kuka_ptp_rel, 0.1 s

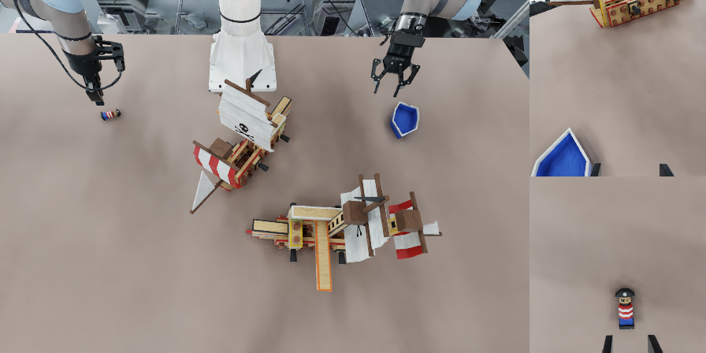R joints 16 -107 130 -81 94 -28, 230 -455 93, 7 -24 -97, 96 27 0, 38. L joints 17 -52 -120 -145 -37 -72, 231 477 103, 62 -16 -77, -42 -90 -15, 59. Camera 803 7 704, -42 7 -91, 6 100 5

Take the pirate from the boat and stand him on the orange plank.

R: GRIP(38.2)
L: PTP_REL {A1 1.22, A2 0.49, A3 1.13, A4 -0.30, A5 0.76, A6 -1.53}
L: GRIP(58.9)
